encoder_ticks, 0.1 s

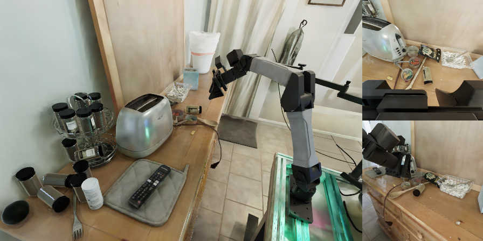R joints -36 120 123 -52 -39 -43, 469 -233 137, 78 22 -59, 33 -94 9, 68. Camera 233 592 511, 37 -76 -54, -89 -46 4
1642,3417,3443,1462,1602,1564,68

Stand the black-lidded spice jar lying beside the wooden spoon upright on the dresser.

1628,3490,3505,1416,1568,1509,68
